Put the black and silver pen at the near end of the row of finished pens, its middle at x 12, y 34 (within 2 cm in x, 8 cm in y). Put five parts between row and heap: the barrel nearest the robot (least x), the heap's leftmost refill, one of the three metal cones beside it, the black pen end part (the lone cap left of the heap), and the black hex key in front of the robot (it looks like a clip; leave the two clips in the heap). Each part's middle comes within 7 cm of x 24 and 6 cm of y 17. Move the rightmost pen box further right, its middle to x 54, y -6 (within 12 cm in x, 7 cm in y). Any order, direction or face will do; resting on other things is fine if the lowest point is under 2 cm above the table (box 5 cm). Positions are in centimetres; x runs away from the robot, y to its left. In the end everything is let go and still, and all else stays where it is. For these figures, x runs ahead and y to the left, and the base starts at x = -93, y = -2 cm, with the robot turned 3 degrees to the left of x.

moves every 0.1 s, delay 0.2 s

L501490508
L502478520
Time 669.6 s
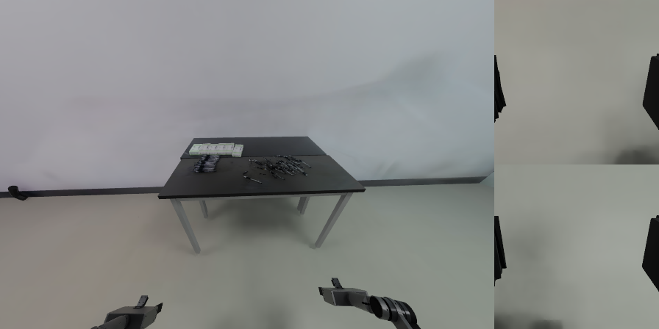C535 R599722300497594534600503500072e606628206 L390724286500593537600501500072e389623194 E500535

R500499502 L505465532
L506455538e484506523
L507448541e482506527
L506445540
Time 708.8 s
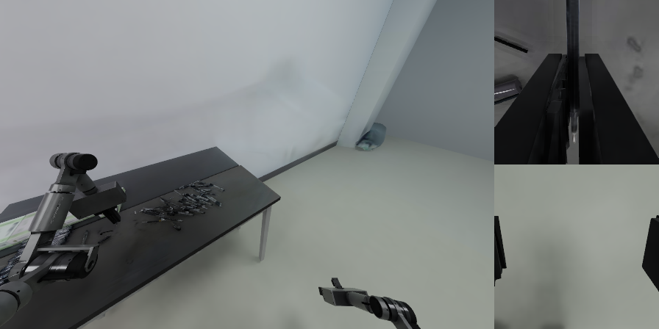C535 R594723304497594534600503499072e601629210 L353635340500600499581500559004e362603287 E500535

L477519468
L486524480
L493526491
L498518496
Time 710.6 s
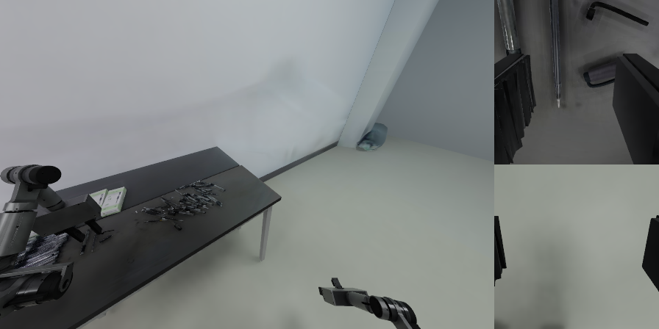C535 R594723304497594534600503499072e601629210 L342635329500600499582500558040e354606278 E500535

L525501551501496500500
L523500547501496500500
L521501542500497500500
L516500531500498500500
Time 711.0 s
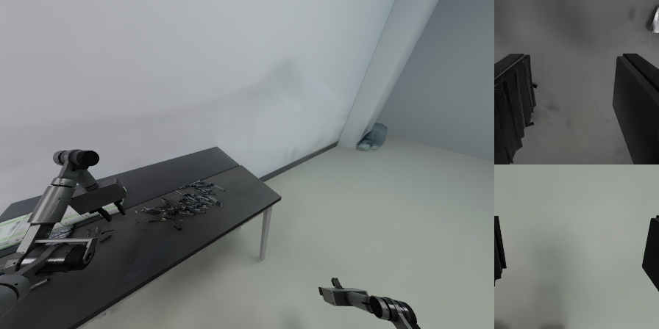C535 R594723304497594534600503499072e601629210 L352635351500600499578500563040e363598292 E500535

L511499520
L505499510
L501499502
hold
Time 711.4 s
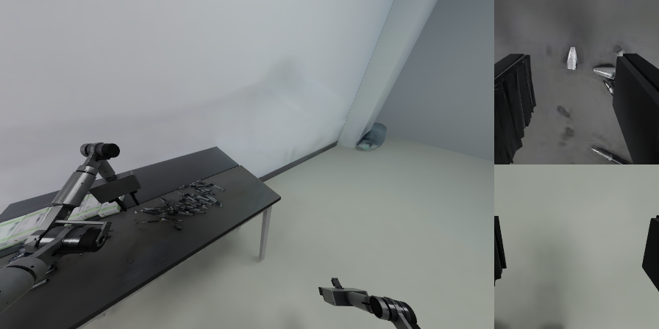C535 R594723304497594534600503499072e601629210 L357636363500600500576500565040e369591300 E500535

hold
L500509497499505500472
L500518494499511500472
L499520494499509500492
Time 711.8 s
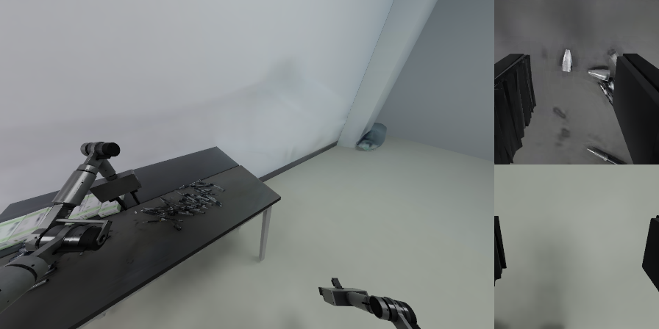C535 R594723304497594534600503499072e601629210 L358636363500600500577500564030e369591300 E500535

L500519495500507500500
L500516497500504500500
L500514499
L500509499
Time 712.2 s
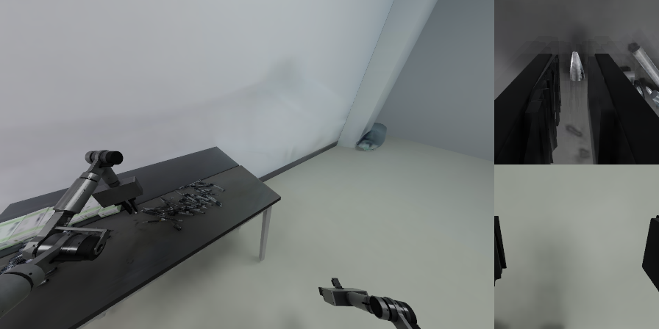C535 R594723304497594534600503499072e601629210 L357644361500600499584501554014e368595297 E500535

L500506499
L500503500500500500494
L500501500500500500494
hold
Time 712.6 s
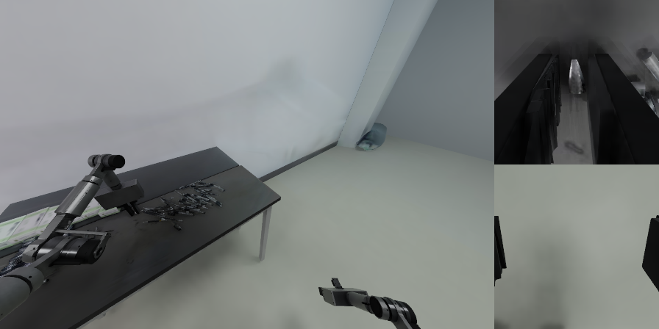C535 R594723304497594534600503499072e601629210 L357647361500600499585501553011e368596296 E500535

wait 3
L500491500
L500483500
L500478501
L500476501
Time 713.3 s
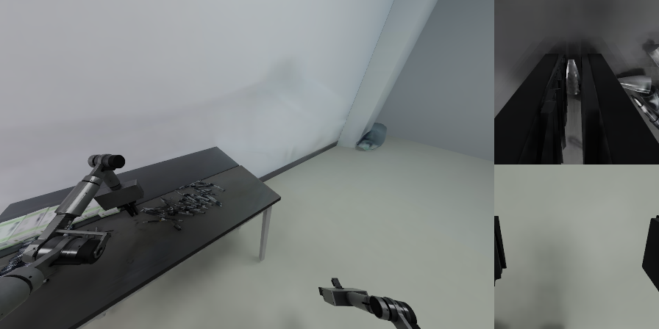C535 R594723304497594534600503499072e601629210 L358646360500600498585501553007e368596296 E500535

L500486501
L500497501
hold
hold
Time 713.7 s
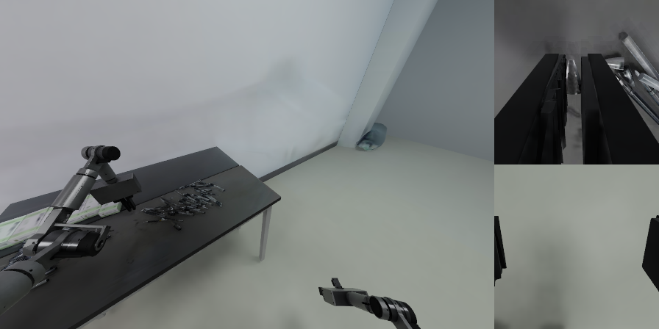C535 R594723304497594534600503499072e601629210 L358638361501600499585500553007e368593298 E500535

L493493494
L484486486
L469492474
L458501464
L464512467
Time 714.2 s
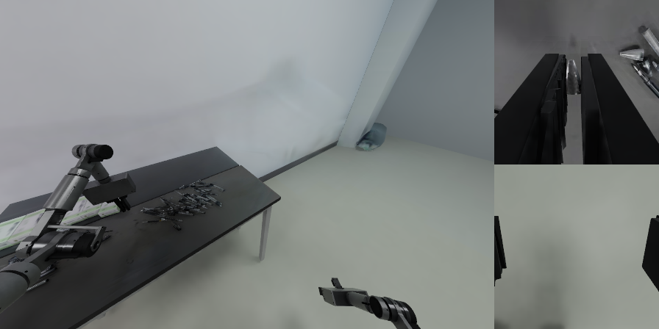C535 R595723304497594534600503499072e601629210 L353635356500600499585500553007e364593296 E500535

L473520473
L484524483
L493526492
L498518496
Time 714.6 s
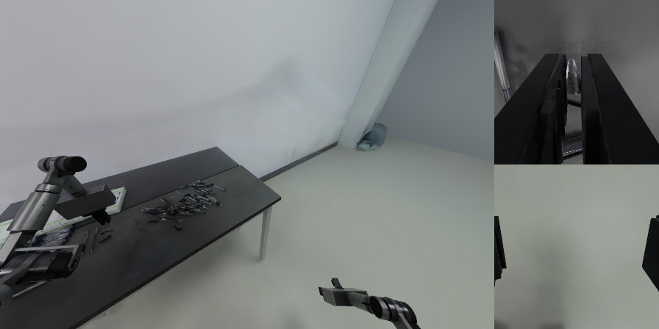C535 R594723304497594534600503499072e601629210 L339641344500600499585501553007e355599285 E500535

L499510498
L500505500500500500512
L500502500500500500512
hold
